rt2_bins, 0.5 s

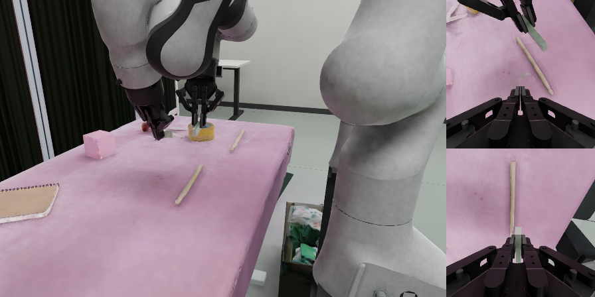R 401 -11 178, -7 33 -94, -97 -22 0, 9. L 451 109 177, 9 -46 -88, -91 32 -26, 2. Camera 65 721 399, 32 -88 -35, -94 -35 1

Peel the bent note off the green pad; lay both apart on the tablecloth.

0 132 80 114 128 128 128 255 111 178 116 128 128 128 254
